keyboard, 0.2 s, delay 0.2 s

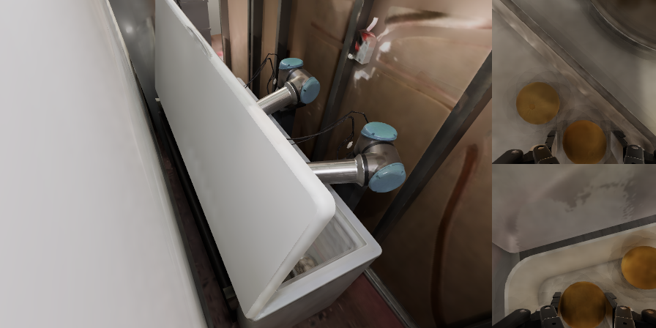R -213 1428 1012, -17 91 39, 98 11 17, 50. L -54 1439 642, 1 100 0, -36 0 -93, 63. Camera 1471, 0 75 66, 100 0 0

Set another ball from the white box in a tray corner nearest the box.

R> d3 r17 s8 x41 L> r14 x1
